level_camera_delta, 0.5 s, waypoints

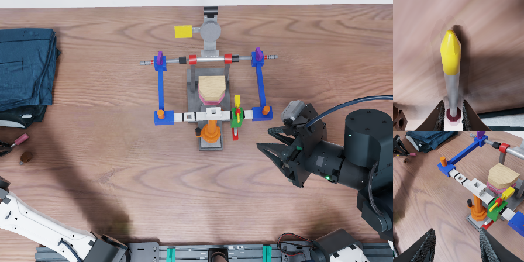R 130 578 187, -72 51 47, 62 16 77, 36. L -529 876 260, 42 84 36, -64 -1 77, 14. Camera 891, 0 94 33, 100 0 0

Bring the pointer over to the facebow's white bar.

R500500500500500500500 L501501503501498498493
